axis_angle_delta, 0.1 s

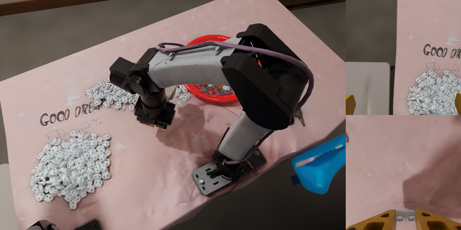R 190 -104 37, -2 0 -100, -67 -74 2, 16. L 282 272 305, 49 0 -87, 0 -100 0, 94. Camera -120 0 699, 42 -21 -88, -44 -90 0

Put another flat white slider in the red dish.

right position: 0.3 -0.9 0.6; rotation: 0.03 -0.58 0.81 0.5; gripper: 0.8
left position: 0.0 0.0 0.0
